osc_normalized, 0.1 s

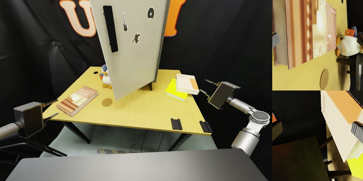R 644 -535 145, 97 19 -17, -20 14 -97, 81. L 512 515 110, 88 -11 -45, 42 -25 87, 92. Base. Head -2 42. Camera 142 -3 578, 74 -2 -67, -4 -100 -1

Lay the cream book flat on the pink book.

[-0.019, -0.030, -0.014, -0.008, -0.027, 0.022, -0.73, 0.000, 0.000, 0.000, 0.000, 0.000, 0.000, -1.00, 0.000, 0.000, 0.000, 0.000, 0.000]
